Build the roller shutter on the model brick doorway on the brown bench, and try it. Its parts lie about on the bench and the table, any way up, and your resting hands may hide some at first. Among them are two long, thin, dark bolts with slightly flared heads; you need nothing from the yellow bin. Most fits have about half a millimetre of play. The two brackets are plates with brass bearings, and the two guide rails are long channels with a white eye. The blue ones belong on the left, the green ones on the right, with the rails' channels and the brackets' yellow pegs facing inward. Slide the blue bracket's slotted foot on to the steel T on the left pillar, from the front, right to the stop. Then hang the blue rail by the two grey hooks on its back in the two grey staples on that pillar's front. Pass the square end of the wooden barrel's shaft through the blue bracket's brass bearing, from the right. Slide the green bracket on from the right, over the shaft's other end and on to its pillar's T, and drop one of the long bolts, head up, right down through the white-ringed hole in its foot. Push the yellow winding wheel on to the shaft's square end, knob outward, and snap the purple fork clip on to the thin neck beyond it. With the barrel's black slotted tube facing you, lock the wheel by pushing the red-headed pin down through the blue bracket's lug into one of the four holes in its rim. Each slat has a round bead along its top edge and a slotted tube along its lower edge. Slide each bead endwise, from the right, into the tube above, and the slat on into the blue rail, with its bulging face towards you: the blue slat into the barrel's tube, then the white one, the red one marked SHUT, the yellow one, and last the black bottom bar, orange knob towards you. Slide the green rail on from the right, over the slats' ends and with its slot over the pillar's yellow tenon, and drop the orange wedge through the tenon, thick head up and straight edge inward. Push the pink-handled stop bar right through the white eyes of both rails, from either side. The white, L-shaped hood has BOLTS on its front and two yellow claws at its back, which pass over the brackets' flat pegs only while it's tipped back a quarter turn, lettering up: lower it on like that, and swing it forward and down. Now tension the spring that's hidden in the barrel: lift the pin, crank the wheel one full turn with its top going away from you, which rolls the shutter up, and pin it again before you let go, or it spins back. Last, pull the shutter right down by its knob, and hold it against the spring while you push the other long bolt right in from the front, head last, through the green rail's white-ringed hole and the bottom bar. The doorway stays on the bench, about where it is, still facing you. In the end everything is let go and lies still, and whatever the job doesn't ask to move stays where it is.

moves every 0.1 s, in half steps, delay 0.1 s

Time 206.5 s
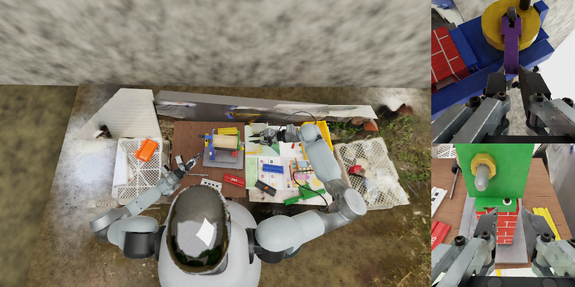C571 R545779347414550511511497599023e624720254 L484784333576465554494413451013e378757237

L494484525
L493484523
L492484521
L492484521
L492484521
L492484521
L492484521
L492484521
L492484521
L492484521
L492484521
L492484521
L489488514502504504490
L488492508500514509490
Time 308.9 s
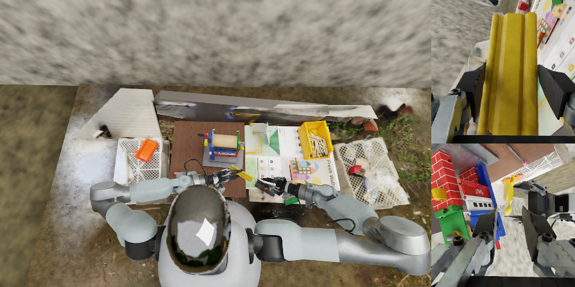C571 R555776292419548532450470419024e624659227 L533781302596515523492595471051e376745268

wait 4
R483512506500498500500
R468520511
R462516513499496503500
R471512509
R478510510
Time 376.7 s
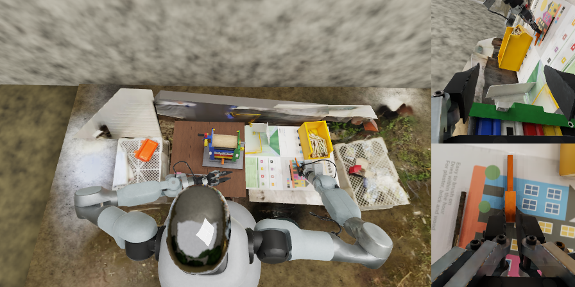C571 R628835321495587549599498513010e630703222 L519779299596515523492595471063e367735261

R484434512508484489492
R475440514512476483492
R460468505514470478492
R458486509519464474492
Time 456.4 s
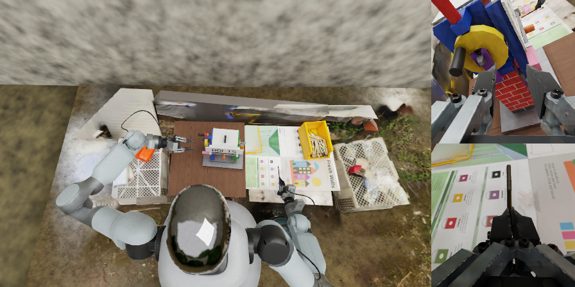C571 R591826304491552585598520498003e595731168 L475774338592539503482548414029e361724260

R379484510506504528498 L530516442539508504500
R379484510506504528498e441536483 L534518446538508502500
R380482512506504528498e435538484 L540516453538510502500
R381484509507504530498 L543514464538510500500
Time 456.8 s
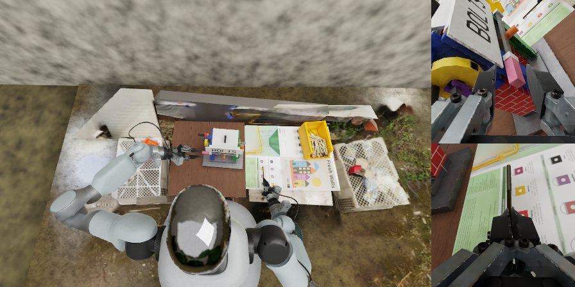C571 R567826303483548586592539496003e586737165 L481778328591540510476571434029e359723253

R381482509507504530498 L544514477539510499500e510534484
R383484510506504528498 L548516484540510497500e515546491
R383482510506504528498 L549514490540510497500
R384482512506506528498e437532498 L544516495539510497500
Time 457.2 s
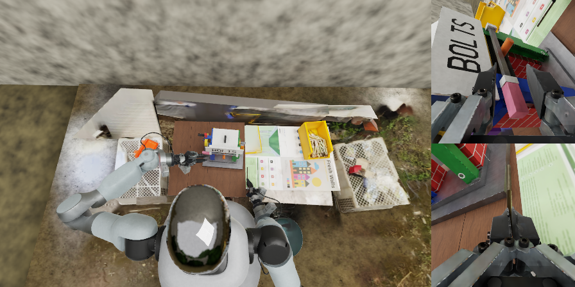C571 R545826302477543587584555495003e576742163 L489781323592536514473586457029e360729251

R384486512506506528498e439532502 L542516500538510496500
R426488526505504520498 L533518504533510495500
R469488539504502509498 L525520506530508497500
R496486539 L515516508522504499500
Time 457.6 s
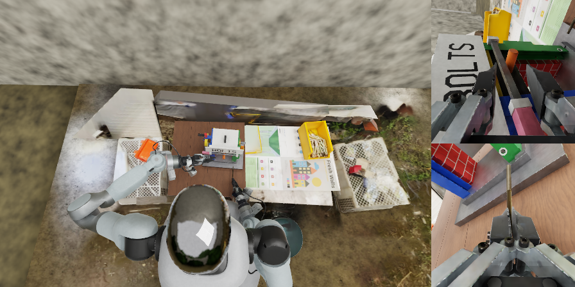C571 R523826304472537589572569494003e566749164 L499784322594529516473596489029e365738252

R495488531504502503498e524516524 L511514506514504498500e506502517
R499490521e526508519 L504508505508502498500e501494515
R500486513 L497508504
R504488509 L497504504
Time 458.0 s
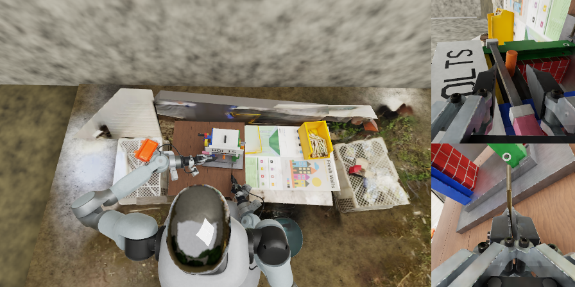C571 R522825308472536589571570494003e568751167 L501785323595526516474597498029e367740254

R504488509 L497504504
R505488511 L496504502
R504488509
R504488509
R505488511
R505488511
R504488509
R505486511
R505486511
R504488509
R504488509
R505486511
R505486511
R504488509
R504488509
R505486511
R505486511
R504488509
R504488509
R505486511
R505486511
R504488509
R504488509
R505486511
R505486511
R504488509
R504488509
R505486511
R505486511
R504488509
R504488509
R505486511
R505486511
R504488509
R504488509
R505486511 L520506504
R505486511 L535510508
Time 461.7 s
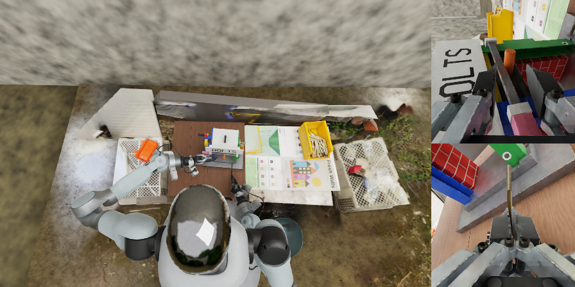C571 R522825308472536589571570493003e568751167 L501786323595526517474596498029e367740255

R504488509 L540508505498500501500
R504488509 L529506506
R505486511 L524504504e510502522
R505486511 L515502504e505496520
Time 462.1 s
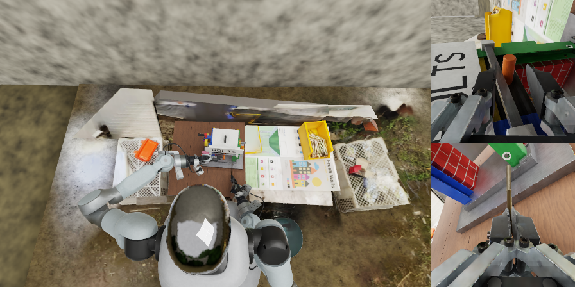C571 R522825308472536589571570493003e568751167 L508788324595527517473596498029e371744257

R504488509 L512502503
R504488509 L515502504
R505486511 L516502501
R505486511 L514502502
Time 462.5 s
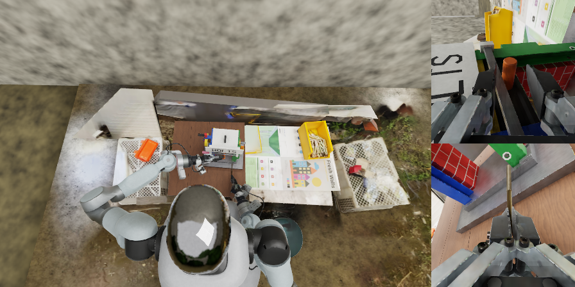C571 R522825308472536589571570493003e568751167 L510789325595527517473596498029e372744260

R504488509 L515502504
R504488509 L512502503e503496516
R505486511 L505500502500500500471e500492513
R505486511 L500498500500500500471
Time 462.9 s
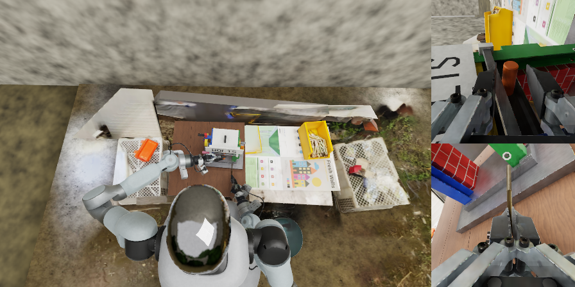C571 R522825308472536589571570493003e568751167 L512790325595527517473596498029e373745262

R504488509 L500498500500500500479
R504488509 L500500500501500502486
R505486511 L500500500501500502486
R505486511 L500500500500500500486
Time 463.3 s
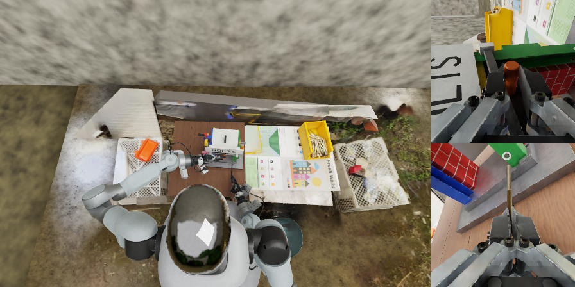C571 R522825308472536589571570493003e568751167 L512789326595527517473596498014e373744262

R504488509
R504488509
R505486511
R505486511
R504488509
R504488509
R505486511
R505486511
R504488509
R504488509
R505486511
R505486511
R504488509
R504488509 L499508498
R505486511 L498516496
R505486511 L496522497
R504488509 L496526497
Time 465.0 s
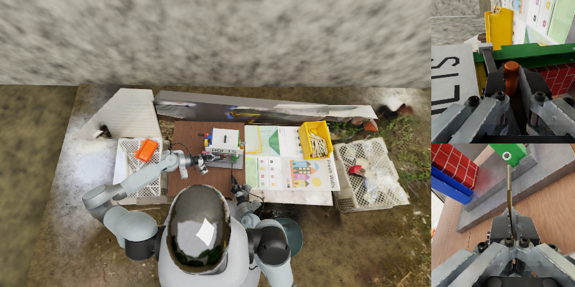C571 R522825308472536589571570493003e568751167 L512790326595526517474596498014e373745262

R504488509 L496532497
R505486511 L498536496
R505486511 L498538496
R504488509 L497538495e506502508
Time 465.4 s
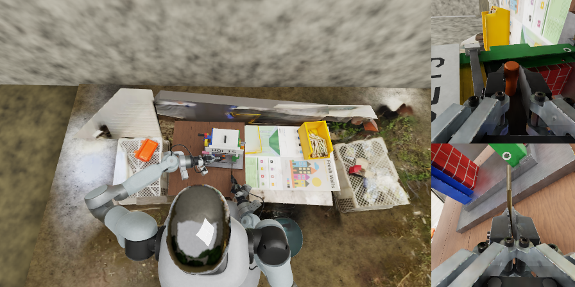C571 R522825308472536589571570493003e568751167 L512795326595526517474596499014e375746262

R504488509 L496538495e504500509
R505486511 L497538499
R505486511 L497536499
R504488509 L499536498
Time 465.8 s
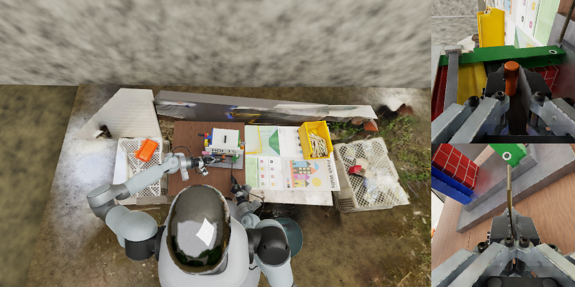C571 R522825308472536589571570493003e568751167 L512800325595526517474596498014e376747263

R504488509 L498538496
R505486511 L498538496
R505486511 L498538496
R504488509 L498538496
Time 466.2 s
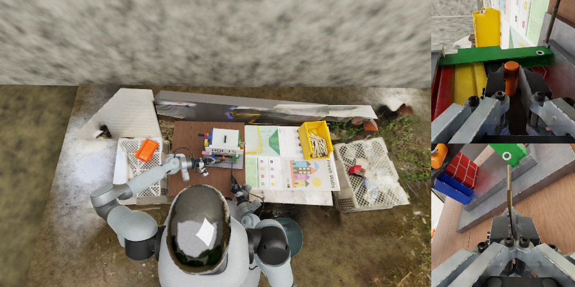C571 R522825308472536589571570493003e568751167 L512807326595526517474596498014e378749264

R504488509 L497538495
R505486511 L497538495
R505486511 L498536496e510504511
R504488509 L497536499e510504511
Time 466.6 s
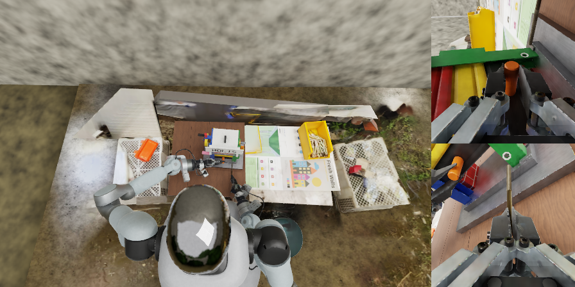C571 R522825308472536589571570493003e568751167 L512813325595526517474596498014e380752264

R504488509 L497536499
R505486511 L497536499
R505486511 L498534496
R504488509 L497532495
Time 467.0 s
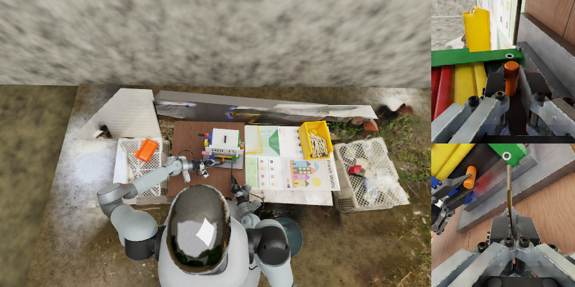C571 R522825308472536589571570493003e568751167 L512819326595526517474596498014e382753265

R504488509 L498526496
R505486511 L496518497
R505486511 L498516496
R504488509 L498518496
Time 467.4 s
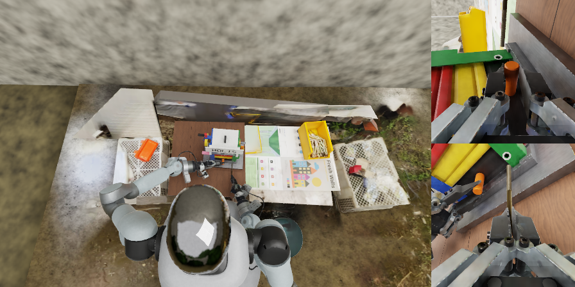C571 R522825308472536589571570493003e568751167 L512822325595526517474596498014e384754266

R504488509 L498520496
R505486511 L498522496
R505486511 L497522495
R504488509 L496520495e501498506
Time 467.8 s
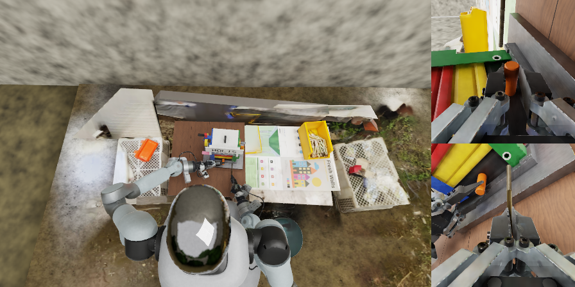C571 R522825308472536589571570493003e568751167 L513823325595525517475597498014e385755266

R504488509 L496520495e501496506
R505486511 L494520496
R505486511 L494520496
R504488509 L494520496
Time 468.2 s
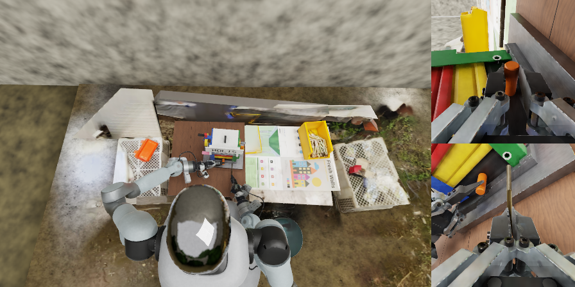C571 R522826308472536589571570493003e568752167 L513823325596524517475597498014e385754267

R504488509 L494520496
R505486511 L494520496
R505486511 L494520496
R504488509 L494520496
R504488509 L494520496
R505486511 L494520496
R505486511 L494520496
R507484514 L494520496
R507482519 L494520496
R508480523 L494520496
R507482519e524504513 L494520496
R508482518e526502514 L494520496
R504480518 L494520496
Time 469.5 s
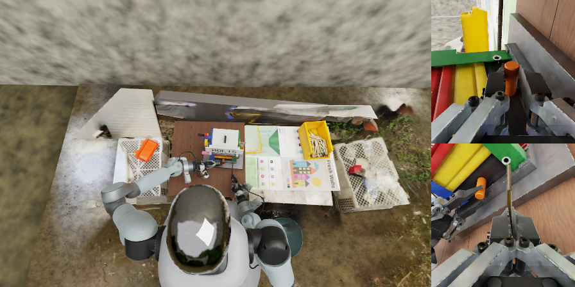C571 R523825309473537589571570493003e570752168 L513823325596524517475597498014e385754267

R506478522503500501498 L494520496
R505480520 L494520496
R507482519 L494520496
R507484514 L494520496
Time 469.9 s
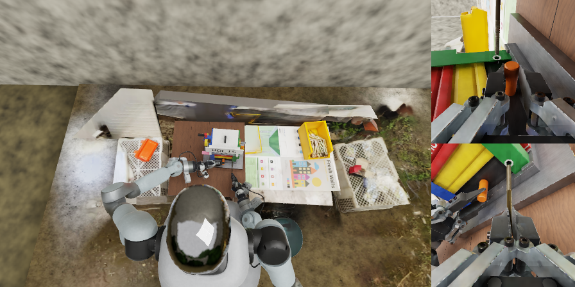C571 R523824310472537589571571493003e572752169 L513823325596524517475597498014e385754267

R506486513 L494520496
R506486513 L494520496
R506486513 L494520496
R505486511 L494520496
R505486511 L494520496
R506488508 L494520496
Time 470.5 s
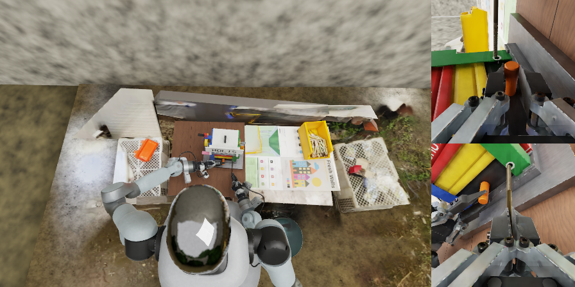C571 R523824311472536589571571493003e572752170 L513823325596524517475597498014e385754267

R506490508 L494520496
R506490508 L494520496
R505490506 L494520496
R505490506 L494520496
R503492507 L494520496
R503492507 L494520496
R505492506 L494520496
R505492506 L494520496
R503492507 L494520496
R503492507 L494520496
R505492506 L494520496
R505494506 L494520496
R506498504503500501498 L494520496
R507496506 L494520496
R508494507 L494520496
R504492509 L494520496
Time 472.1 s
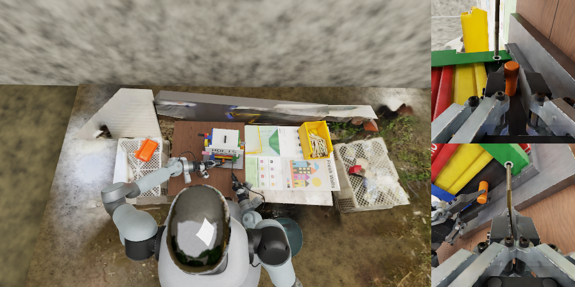C571 R523824311471536589570571494003e572752170 L513823325596524517475597498014e385754267

R503492507 L494520496
R503492507 L494520496
R503492507 L494520496
R503492507 L494520496
R503492507 L494520496
R503492505 L494520496
R504494503 L494520496
R501496502 L494520496
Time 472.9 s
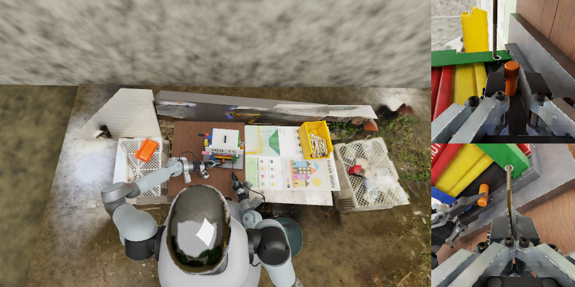C571 R523823312472536589570571494003e572753170 L513823325596524517475597498014e385754267

L494520496
L494520496
L494520496
R499500498 L494520496
R498504496497498499498 L494520496
R497506495 L494520496
R496502497 L494520496
L494520496
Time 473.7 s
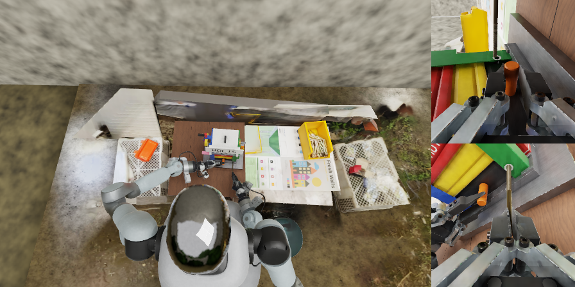C571 R523824312471536589571571494003e573753170 L513823325596524517475597498014e385754267

L494520496
L494520496
R498502496 L494520496
L494520496
L494520496
L494520496
L494520496
L494520496
L494520496
L494520496
L494520496
R498500501 L494520496
R496502502 L494520496
L494520496
R500500504 L494520496
R502500508 L494520496
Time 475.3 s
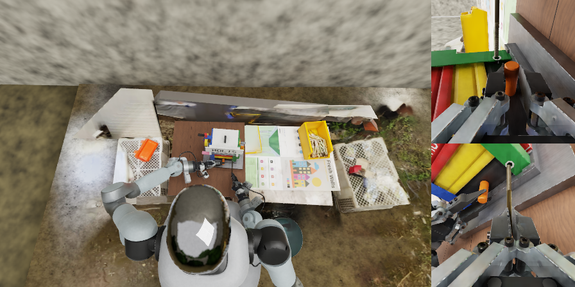C571 R523824311471537588571571494003e573752170 L513823325596525517475597498014e385754267

R502500510 L494520496
R501500513 L494520496
R503502512 L494520496
R504500514 L494520496
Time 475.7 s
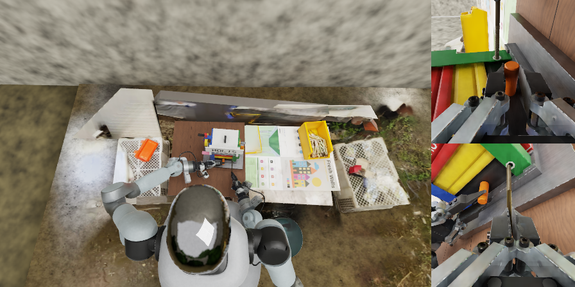C571 R523824312470537588571570494003e573753171 L513823325596525517475597498014e385754267

R502498514 L494520496
R503500512 L494520496
R504498514 L494520496
R503498512 L494520496
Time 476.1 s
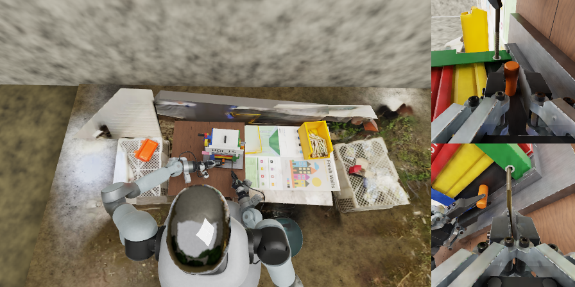C571 R523824314471537588571570494003e573754172 L513823325596525517475597498014e385754267

R502498510 L494520496
R503500505e508502507 L494520496
R503500505e507502506 L494520496
L494520496
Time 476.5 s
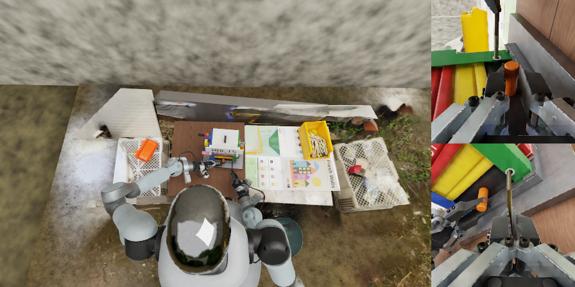C571 R523824315471537588571571494003e573755173 L513823325596525517475597498014e385754267

L494520496
L494520496
L494520496
L494520496
L494520496
L494520496
L494520496
L494520496
L494520496
R501500502 L494520496
R501500506 L494520496
R501500511 L494520496
R501500511 L494520496
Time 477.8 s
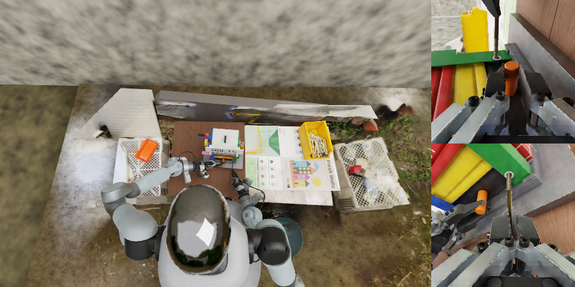C571 R523824316471536589571571494003e574755173 L513823325596525517475597498014e385754267

R501500511 L494520496
R501500513 L494520496
R501500511 L494520496
R501500511 L494520496
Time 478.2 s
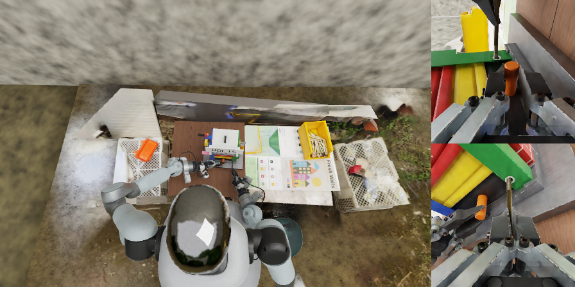C571 R523824318471536588571571494003e574757175 L513823325596525517475597498014e385754267

R502502510 L494520496
R502502510 L494520496
R502500508 L494520496
R502500504 L494520496
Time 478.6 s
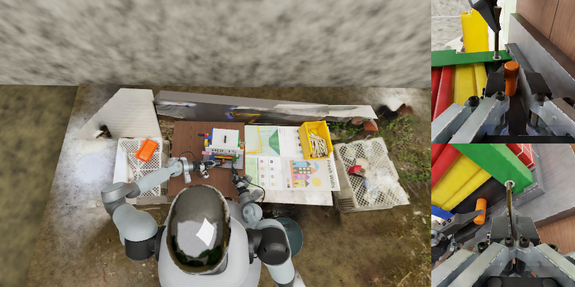C571 R523824320471536588571571494003e573758176 L513823325596525517475597498014e385754267

L494520496
L494520496
L494520496
L494520496
L494520496
L494520496
L494520496
L494520496
L494520496
L494520496
L494520496
L494520496
R501500513 L494520496
R501500526 L494520496
R504498536 L494520496
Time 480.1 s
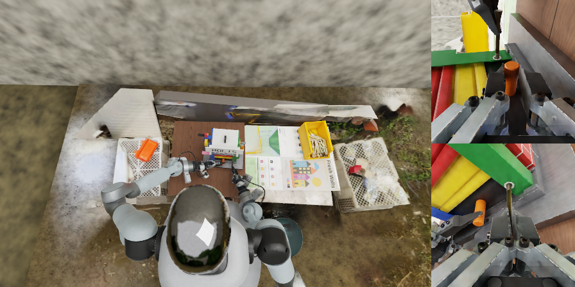C571 R524824321471537588570571494003e573758177 L513823325596525517475597498014e385754267

R505498535 L494520496
R506498522 L494520496
R502498510 L494520496
R501502502499500498518 L494520496
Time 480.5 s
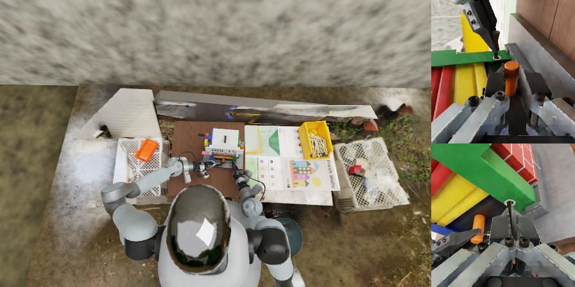C571 R524824327471536588571571494003e573762181 L513823325596525517475597498014e385754267

R501500502500500500518 L494520496
R499498503500500500515 L494520496
R499498503500500500506 L494520496
L494520496
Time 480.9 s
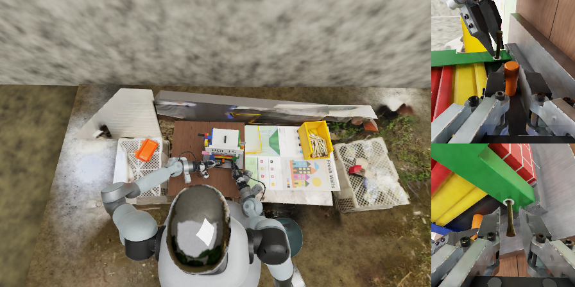C571 R524824327471537588571571494019e573761181 L513823325596525517475597498014e385754267

L494520496
L494520496
L494520496
R498500490 L494520496
R497502479 L494520496
R495504471 L494520496
R494504474 L494520496
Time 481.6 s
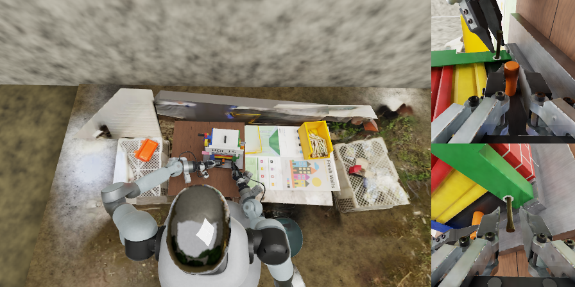C571 R524824325471537588571571494019e573761180 L513823325596525517475597498014e385754267

R494502478 L494520496
R496502482 L494520496
R495502485 L494520496
R496502486 L494520496
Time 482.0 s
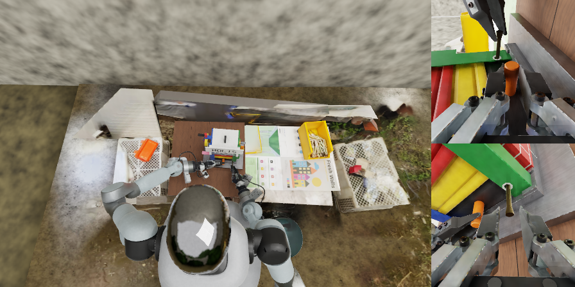C571 R524825322471537588571571494019e573759177 L513823325596525517475597498014e385754267

R496502486 L494520496
R496502486 L494520496
R496502486 L494520496
R498500492 L494520496
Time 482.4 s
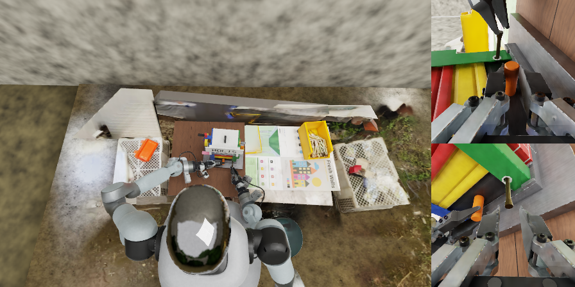C571 R523825320471537588571571494019e573758176 L513823325596525517475597498014e385754267

R498500496 L494520496
R499498498500500500481 L494520496
R498498496500500500481 L494520496
R498500496500500500488 L494520496
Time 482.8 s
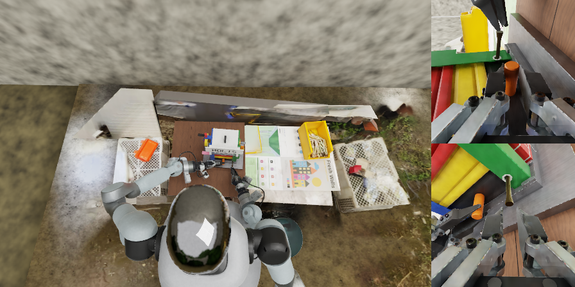C571 R523825319471537588571571494013e573758176 L513823325596525517475597498014e385754267

L494520496
L494520496
L494520496
L494520496
L494520496
L494520496
L494520496
L494520496
L494520496
L494520496
L494520496
L494520496
L494520496
L494520496
L494520496
L494520496
R501502506 L494520496
R501504513 L494520496
R501500522 L494520496
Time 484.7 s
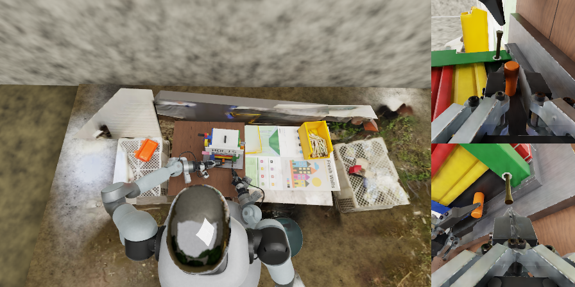C571 R523826319471537588571570494000e573758176 L513823325596525517475597498014e385754267

R500498524 L494520496
R501496526 L494520496
R503498525 L494520496
R502498523 L494520496
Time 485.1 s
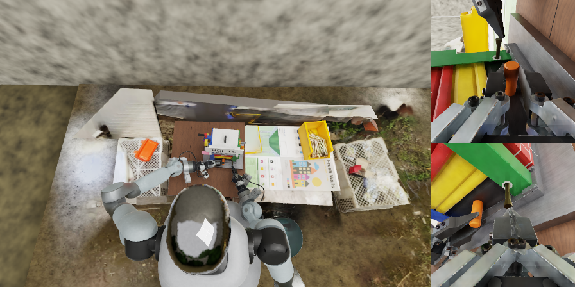C571 R523826323471537588571570494000e573760178 L513823325596525517475597498014e385754267

R503498521 L494520496
R502496519 L494520496
R503498512 L494520496
R503498512 L494520496
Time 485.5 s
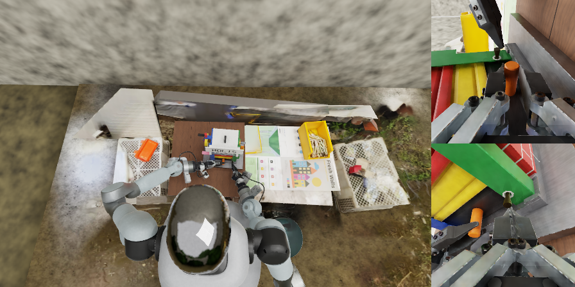C571 R523826326471537588571570494000e573761181 L513823325596525517475597498014e385754267

R503498512 L494520496
R503496516 L494520496
R503498516e509506514 L494520496
R503498512e510504511 L494520496
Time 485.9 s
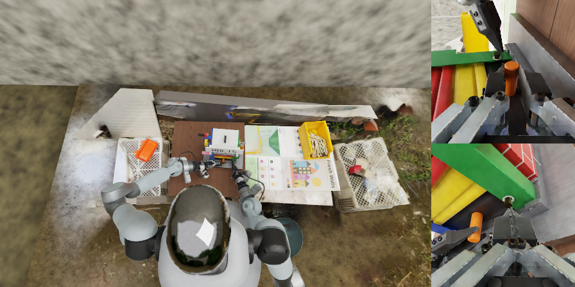C571 R523825327471537588571570494000e573762182 L513823325596525517475597498014e385754267

R501498506 L494520496
R502498504 L494520496
R502498504 L494520496
R502498504 L494520496
R502496504 L494520496
R502496504 L494520496
R502498504 L494520496
R502498504 L494520496
R502496504 L494520496
R500496504 L494520496
R502496504 L494520496
R502496504 L494520496
R502496504 L494520496
R501494506 L494520496
R500492509 L494520496
R500492509 L494520496
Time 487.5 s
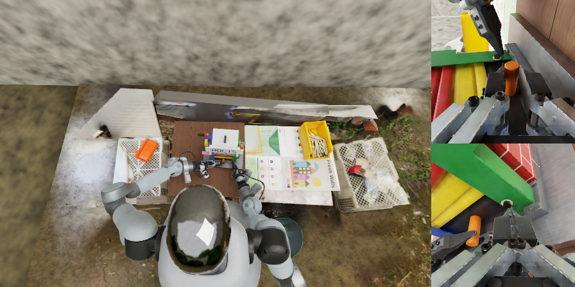C571 R524826328471537588571571493000e574763183 L513823325596525517475597498014e385754267

R502492508 L494520496
R502492508 L494520496
R502492508 L494520496
R502492508 L494520496
R502492508 L494520496
R502492508 L494520496
R502492508 L494520496
R502492508 L494520496
R502492508 L494520496
R502492508 L494520496
R502492508 L494520496
R502492508 L494520496
R500496500 L496514495
R499498494 L496508497
R499498485 L499504498
R498498477 L499498498
